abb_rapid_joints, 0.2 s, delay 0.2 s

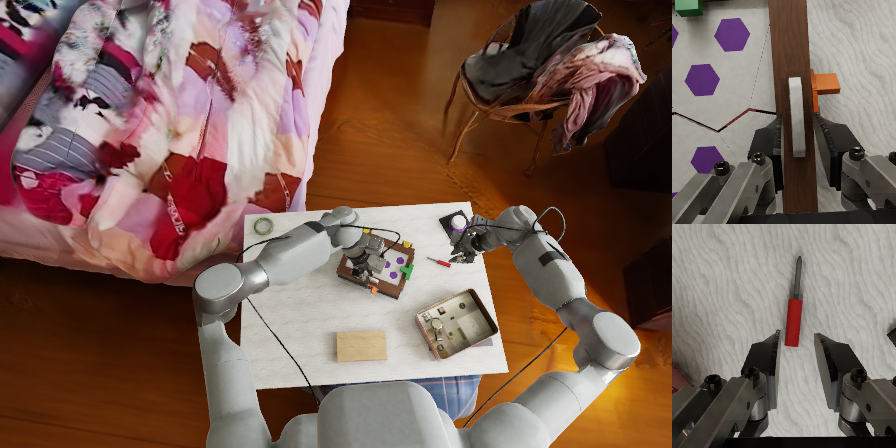R joints 5 32 -50 68 21 -22 -65, 540 -344 96, 10 29 -95, 94 -34 0, 25. L joints -19 -76 69 -69 -21 23 67, 486 -71 114, -12 -23 -96, -90 44 1, 20. Camera 49 49 1391, 44 -2 -90, -6 -100 -1
T_ROB_R: MoveAbsJ [4.5,31.7,-50.2,68.0,20.8,-22.3,-65.1], vmax, fine, tool0;
T_ROB_R: g_MoveTo 25.4;
T_ROB_L: MoveAbsJ [-18.5,-76.5,69.0,-68.9,-20.7,23.4,66.5], vmax, fine, tool0;
T_ROB_L: g_MoveTo 20.1;

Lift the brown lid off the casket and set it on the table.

T_ROB_R: g_MoveTo 26.1;
T_ROB_L: MoveAbsJ [-18.3,-77.0,70.2,-68.4,-21.1,22.9,65.4], vmax, fine, tool0;
T_ROB_L: g_MoveTo 19.6;
